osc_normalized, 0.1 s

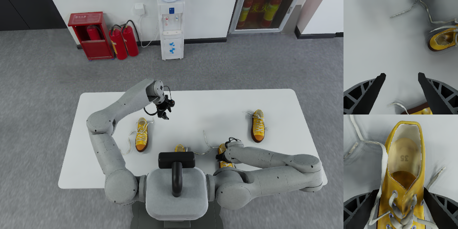R 242 -302 28, 16 1 -99, 8 -100 0, 70. L 468 38 194, -8 -29 -95, -97 26 0, 59. Camera -129 1 1268, 49 2 -87, -1 -100 -2

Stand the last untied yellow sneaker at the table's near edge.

[0.002, 0.001, 0.002, 0.000, 0.000, 0.000, -0.25, 0.000, 0.000, 0.000, 0.000, 0.000, 0.000, -0.46]
